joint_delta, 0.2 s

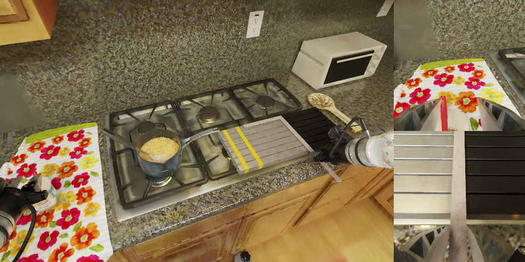R joints 96 -44 -137 -112 118 7 10, 400 -497 78, 63 -2 -78, -2 -100 1, 16. L joints 23 7 -14 -117 -91 13 16, 563 372 163, 93 -7 -36, -11 -99 -8, 39. Camera 95 56 684, 65 -24 -72, -35 -94 0

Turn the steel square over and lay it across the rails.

R498503499502499498499484 L496485494523479524497501
